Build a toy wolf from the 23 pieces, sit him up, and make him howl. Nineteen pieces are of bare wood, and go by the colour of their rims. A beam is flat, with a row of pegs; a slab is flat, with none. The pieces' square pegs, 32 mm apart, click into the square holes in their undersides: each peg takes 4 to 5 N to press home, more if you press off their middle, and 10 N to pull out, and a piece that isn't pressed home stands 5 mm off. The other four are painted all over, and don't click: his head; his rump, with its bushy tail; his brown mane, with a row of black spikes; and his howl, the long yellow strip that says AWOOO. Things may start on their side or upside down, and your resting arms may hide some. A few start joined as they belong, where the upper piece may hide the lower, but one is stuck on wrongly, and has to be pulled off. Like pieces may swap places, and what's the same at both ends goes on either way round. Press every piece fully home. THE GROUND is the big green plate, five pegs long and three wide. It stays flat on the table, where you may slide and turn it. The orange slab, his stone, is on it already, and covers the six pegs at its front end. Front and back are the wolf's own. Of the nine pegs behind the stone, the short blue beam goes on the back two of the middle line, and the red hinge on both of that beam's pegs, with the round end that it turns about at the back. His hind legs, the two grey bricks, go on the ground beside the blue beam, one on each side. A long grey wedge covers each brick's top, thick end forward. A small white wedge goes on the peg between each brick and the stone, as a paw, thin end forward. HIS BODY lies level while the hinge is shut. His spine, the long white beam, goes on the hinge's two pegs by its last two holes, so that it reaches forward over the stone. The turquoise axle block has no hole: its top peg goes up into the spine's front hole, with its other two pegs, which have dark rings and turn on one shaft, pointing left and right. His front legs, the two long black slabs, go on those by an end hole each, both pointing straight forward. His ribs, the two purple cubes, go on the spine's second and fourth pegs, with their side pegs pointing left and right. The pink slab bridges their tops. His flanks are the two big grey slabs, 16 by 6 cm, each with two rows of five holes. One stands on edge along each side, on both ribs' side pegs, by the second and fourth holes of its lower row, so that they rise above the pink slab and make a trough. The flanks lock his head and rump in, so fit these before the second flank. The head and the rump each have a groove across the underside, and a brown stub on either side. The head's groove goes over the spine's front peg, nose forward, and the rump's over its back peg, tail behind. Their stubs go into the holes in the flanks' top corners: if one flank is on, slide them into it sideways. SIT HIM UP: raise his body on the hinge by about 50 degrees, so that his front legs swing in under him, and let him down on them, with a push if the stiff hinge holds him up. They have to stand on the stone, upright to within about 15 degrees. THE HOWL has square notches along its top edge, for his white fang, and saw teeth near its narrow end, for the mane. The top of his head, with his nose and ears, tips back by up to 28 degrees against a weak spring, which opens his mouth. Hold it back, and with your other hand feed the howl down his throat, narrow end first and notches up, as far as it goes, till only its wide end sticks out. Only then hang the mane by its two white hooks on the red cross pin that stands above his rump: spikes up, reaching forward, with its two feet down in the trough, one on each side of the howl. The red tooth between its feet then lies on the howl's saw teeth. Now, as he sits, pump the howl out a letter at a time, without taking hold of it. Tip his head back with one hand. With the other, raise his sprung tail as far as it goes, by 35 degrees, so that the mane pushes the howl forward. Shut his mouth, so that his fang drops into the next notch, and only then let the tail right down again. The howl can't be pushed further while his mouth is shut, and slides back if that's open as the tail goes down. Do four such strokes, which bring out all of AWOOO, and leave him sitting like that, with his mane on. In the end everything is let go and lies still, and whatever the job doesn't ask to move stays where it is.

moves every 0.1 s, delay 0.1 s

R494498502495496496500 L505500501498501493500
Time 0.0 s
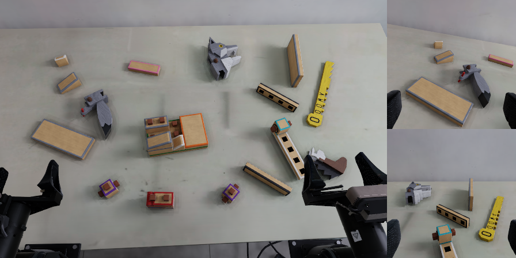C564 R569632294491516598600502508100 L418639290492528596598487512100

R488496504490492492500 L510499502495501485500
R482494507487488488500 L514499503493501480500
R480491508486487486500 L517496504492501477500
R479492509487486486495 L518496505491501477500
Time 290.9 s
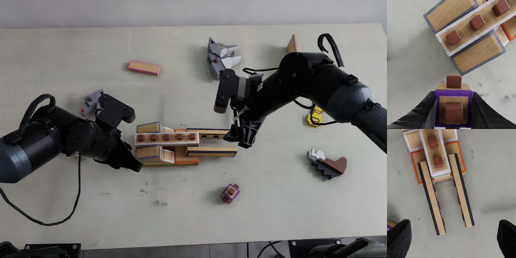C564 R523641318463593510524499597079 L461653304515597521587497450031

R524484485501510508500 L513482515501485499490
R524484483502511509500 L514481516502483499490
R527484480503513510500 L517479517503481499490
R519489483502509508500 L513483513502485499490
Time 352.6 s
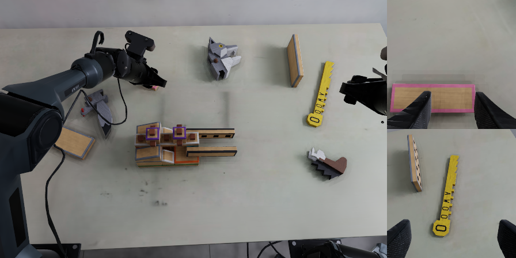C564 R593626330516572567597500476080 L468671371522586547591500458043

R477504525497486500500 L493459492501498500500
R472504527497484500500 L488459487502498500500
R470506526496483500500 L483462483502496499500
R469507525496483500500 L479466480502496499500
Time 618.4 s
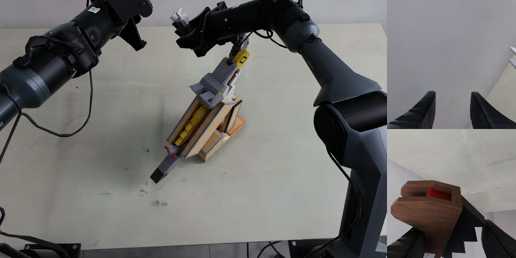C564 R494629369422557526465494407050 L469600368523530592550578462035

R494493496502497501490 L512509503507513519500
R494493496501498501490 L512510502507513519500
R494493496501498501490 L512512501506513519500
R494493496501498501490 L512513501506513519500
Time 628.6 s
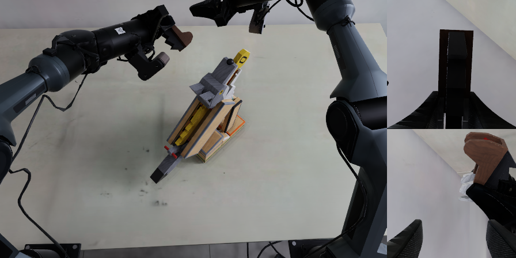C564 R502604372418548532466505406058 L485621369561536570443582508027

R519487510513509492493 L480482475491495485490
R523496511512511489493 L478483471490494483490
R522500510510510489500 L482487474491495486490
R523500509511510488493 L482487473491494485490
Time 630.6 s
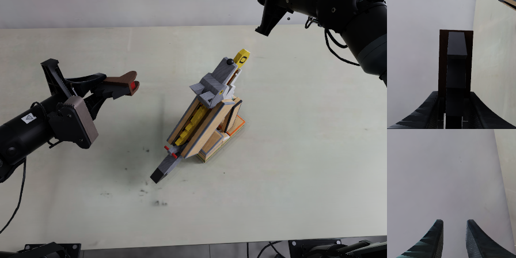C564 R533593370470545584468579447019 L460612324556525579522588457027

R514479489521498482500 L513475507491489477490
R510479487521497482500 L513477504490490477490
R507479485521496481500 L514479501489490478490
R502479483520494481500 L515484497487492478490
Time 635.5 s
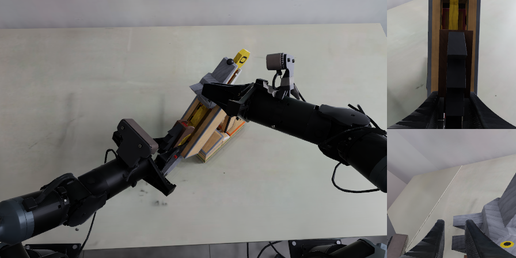C564 R506609317414521547547569555018 L488642304561551561571500430027

hold
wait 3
L501500502
L502500502
L502500503501500499490
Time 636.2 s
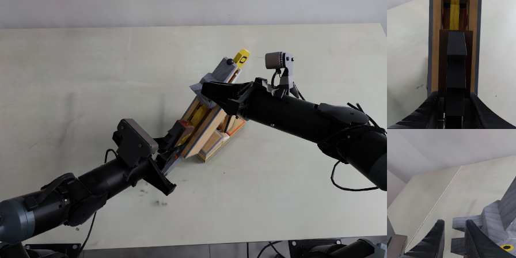C564 R506608318414521547547568555018 L488643304560551562571500430027

L503499503501499498490
L503500504
L503502503
L503504502
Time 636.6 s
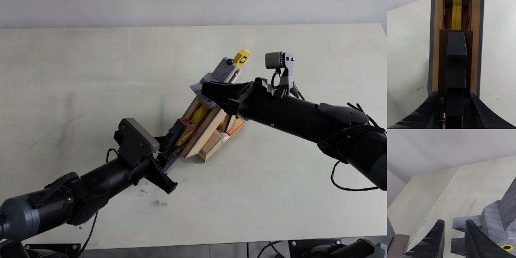C564 R506608318414521547547568555018 L489643305560550563572500431027

L503504502
L503505502
L503505503
L503505503
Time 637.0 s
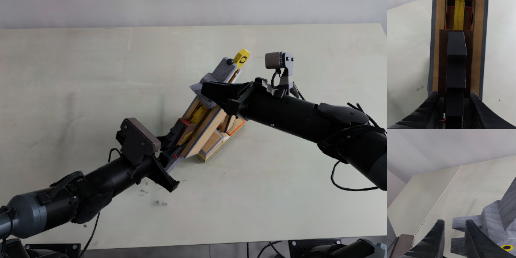C564 R506608318414521547547568556018 L490645306560549563573499431027

L503506502
L503507502
L503504503
L503503503
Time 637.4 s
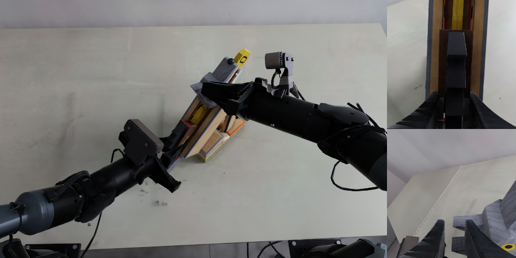C564 R506609318414521547547568556018 L490647307560550562572499431027

L503503503
L502501502
L502501502
L501502502
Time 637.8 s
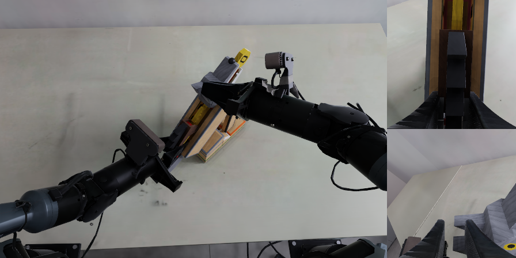C564 R506609318414521547547568556018 L491648307561549563572499431027

L501501501
L501501501
L501502501
L501502501
L501501501
L501501500500500500514
L501500500500500500513
L498498496500500500510
L494495493
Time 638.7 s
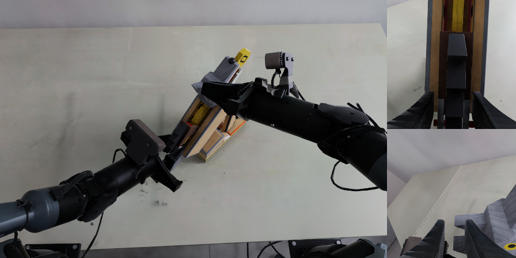C564 R506609318414521547547568556018 L491648307560549563572499431038

L492494491
L493496492
L493498492
L493499491
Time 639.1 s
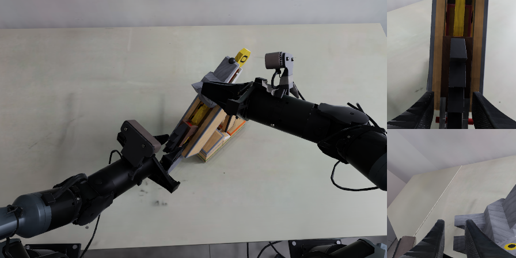C564 R506609318414521547547568556018 L490646306561547564573499432038

L492498490
L492499490
L492499490
L494500492
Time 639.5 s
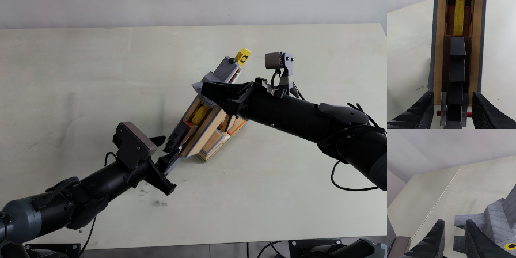C564 R506608318414521547547568556018 L488644304561547564573499432038

L496501494
L497502495
L498502495
L498502495
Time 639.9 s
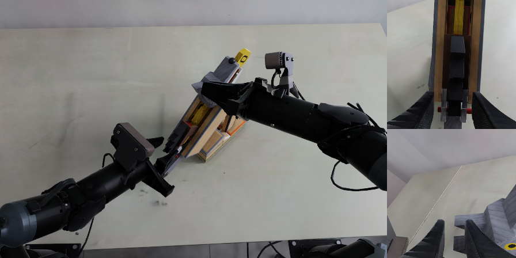C564 R506608318414521547547568556018 L487644304561548564573499432038

L498502495
L497502496
L497502496
L498502496
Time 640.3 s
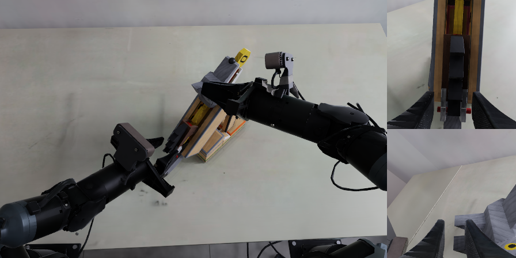C564 R506608318414521547547568556018 L487644304561548564573499432038

L498503496
L497502496
L497502496
L497503496
L498503496
L498502496
L498502496
L498502496
L498502496
L498502496
L498502496
L498502496
L498502496
L499502497
L499501498
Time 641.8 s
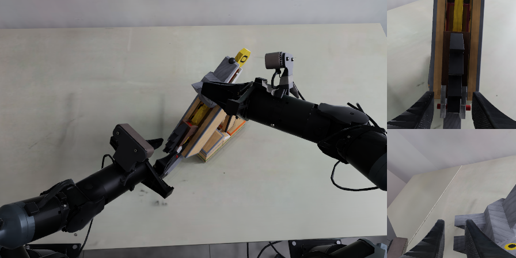C564 R506608318414521547547568556018 L487644303560548563573499432038

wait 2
L489499489498501503500
L479498480497500505500
L476514478493500508486
L479530480490500511486
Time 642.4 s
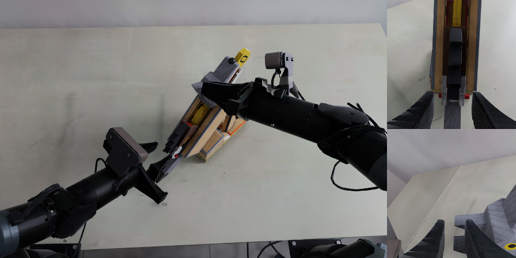C564 R506608318414521547547568556018 L483643299559551562573500431035

L486529486490500509493
L487530486491501510475
L486534485489501511475
L487532487490501510490
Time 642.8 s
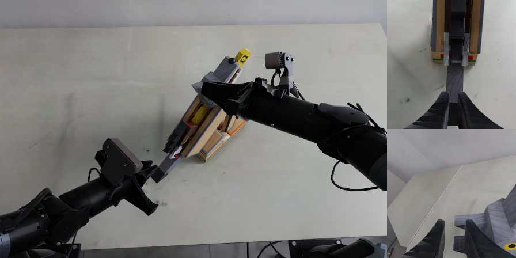C564 R506608318414521547547568556018 L478652294554563557572500431005

L486535486490501511500
L486534487490501511500
L486533487490501510500
L490523491493501507500
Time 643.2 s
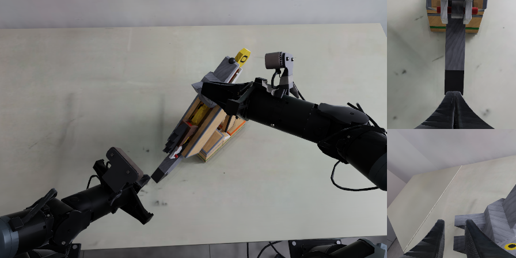C564 R506608318414521547547568556018 L473663289546575548571501430000

L497519497495500504500
L502518503497500503500
L504517505
L505512507
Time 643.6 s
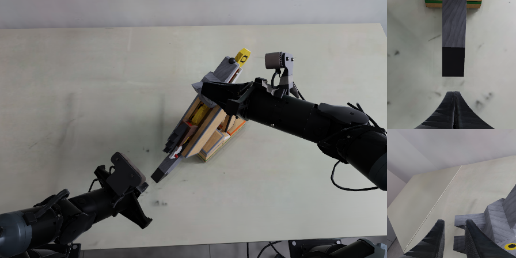C564 R506608318414521547547568556018 L472668288543579544570501429000

L506509508
L506507507
L506507507
L506507507
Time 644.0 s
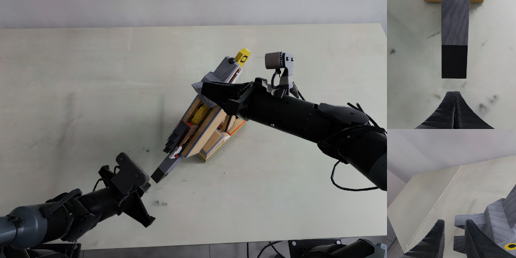C564 R506608318414521547547568556018 L473672289542579544571501429000

L507506507
L506503506
L505500505
L504499504
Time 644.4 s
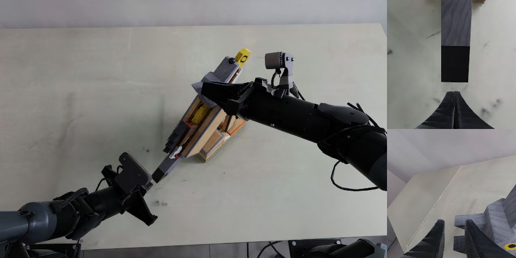C564 R506608318414521547547568556018 L474674290542579544571501429000

L503500504
L503500504
L503500504
L503500504
L503499504
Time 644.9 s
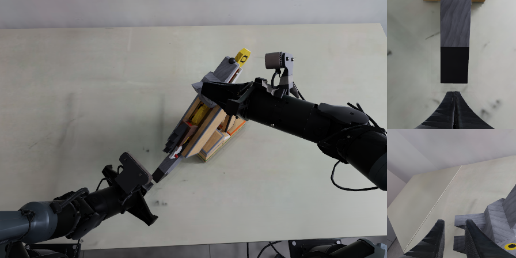C564 R506608318414521547547568556018 L475674290543579544571501429000

L503499504
L503499504
L503499504
L503499504
L503500503
L502500503
L502500503
L502500503
L502500503
L501500503
L501500502
L502500502
L501500502
L501500502
L502500502
L501500502
L501500502
R497501505 L504504505
R494501510499500501500 L507509507
R492503506 L510511509
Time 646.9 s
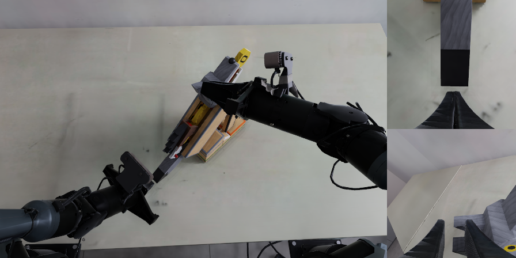C564 R505609319414521547548568556018 L475675291542579544571501429000

R492502499 L510510510500500498500
R493501496 L508507508
R495504496 L506504505
R496507496 L503502503
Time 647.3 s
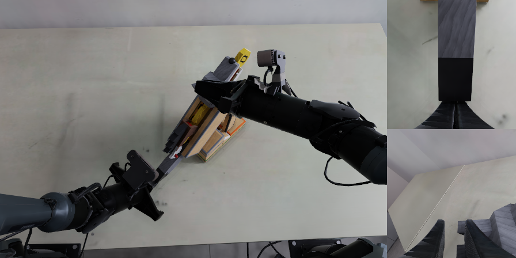C564 R503609319413520546546569557018 L477678293543579543570501429000

R497509496 L502500503
R497510496 L502500502
R497511496 L502500502
R497512496 L502500502
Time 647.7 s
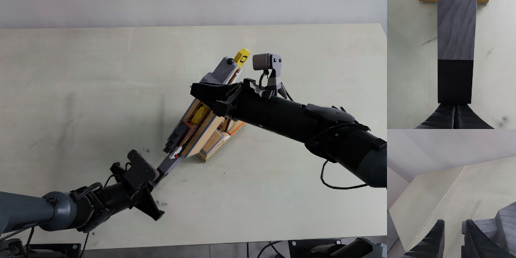C564 R501609318413519546545568557018 L478678293543579543571500429000

R499511497 L502500502
R501510498497501499500 L502500502
R502509499497501499500 L502500502
R502509499497501499500 L502500502
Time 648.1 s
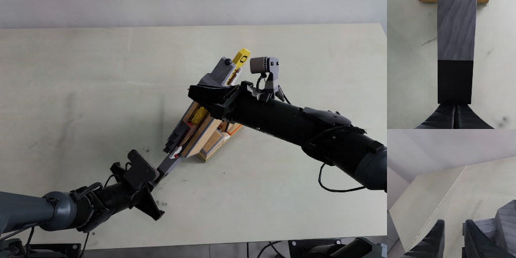C564 R500610317413519546545568557018 L478678293543579544571500429000

R502509499497501499500 L501500502
R502509499497501499500
R502509499497501499500
R501508499498501499500
R501506499
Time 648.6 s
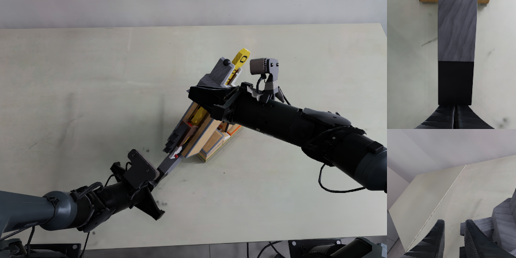C564 R500611317413519546545569557018 L478678294543579543571500429000

R501504500
R500503500
R500502501
R500502501
R500502501
R500503501
R500502500
R501502500
R501502501
R501502501
R501502501
R501502501
R501502501
R501502501
R501502501
hold
L499490498502500498500
L497479495505500496500
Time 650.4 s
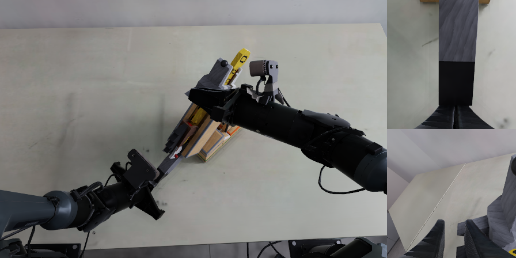C564 R500611316413520546546569556018 L478678294543579544571500429000

L497470494506501494500
L496466495507501494500
L497465496506500494500
L498465497506500494500
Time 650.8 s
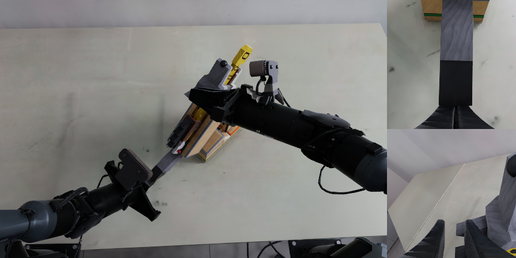C564 R500612317414520546546569556018 L477669293548573549571500430000

L500466499506500495500
L502467500506500495500
L502479499503501497500
L501490498
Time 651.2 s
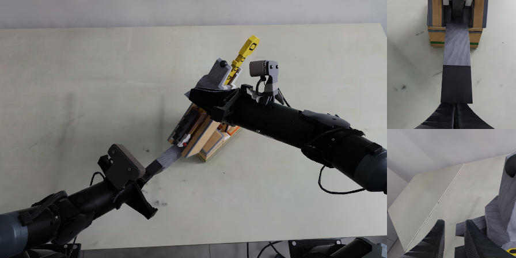C564 R500612317414520546546569556018 L477658294553565554571501430000

L500497497
L501497497
L501497498
L500497498
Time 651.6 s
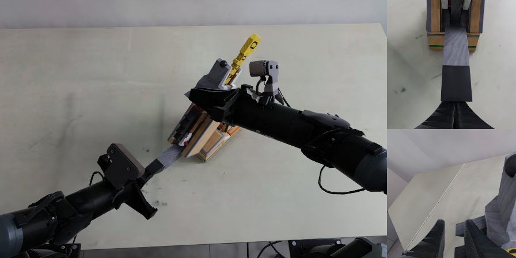C564 R500612317414520546546569556018 L478657293553565554571500429000

L500497498
L501497498
L500497498
L500497498
L501497498
L501497498
L501497498
L500497498
L500497499
L500498499
L501497498
L501497498
L500498498
L500497499
L500497499
L501498498
L501497498
L500497498
L500498499
R502500502500501499500 L500497499
R504499505501502499500 L501497498
R506497507 L501498498
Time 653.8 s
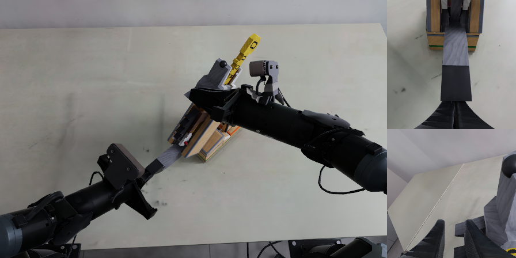C564 R501612317414521547547569555018 L478657293553565554571500429000

R507494507 L501498498
R509492509 L500497499
R508491508 L500497499
R505492505 L500498499
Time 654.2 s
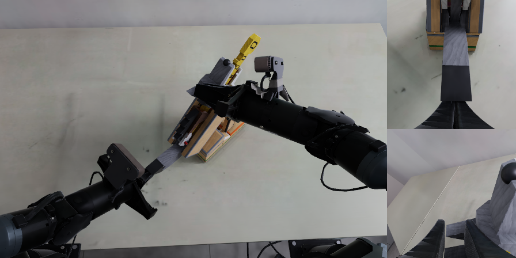C564 R504611320416521549549568554018 L478657293553565554571500429000

R500493501 L501498498
R498493498 L499508497499500502500
R498493499 L497519495498500504500
R497493499 L496529496496500506500
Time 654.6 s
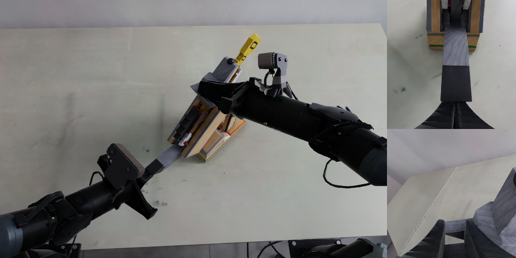C564 R504612321416522549549568554018 L477659293552566554571501430000

R498493499 L496534496495500506500
R498493499 L497524496496500504500
R498493499 L499521498496500503500
R498493499 L501521499496501504500
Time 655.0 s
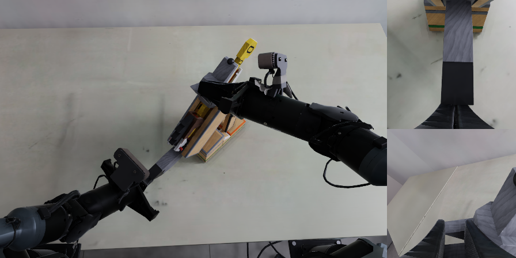C564 R504612321416522549549568554018 L477667293548571551572501430000

R498493499 L501521499496501504500
R498493499 L501513500498501502500
R498493499 L502510501498500502500
R498493499 L503509502
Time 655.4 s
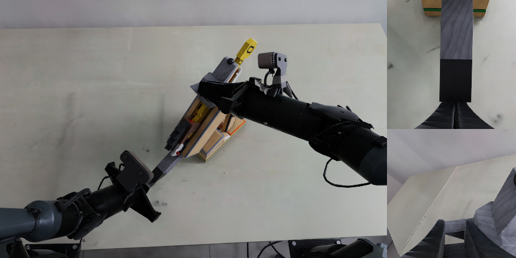C564 R504612321416522549549568554018 L477673293546575548571501430000

R498493499 L503509502498500502500
R498493499 L503508502
R498493499 L503507502
R498493499 L503507503499500501500
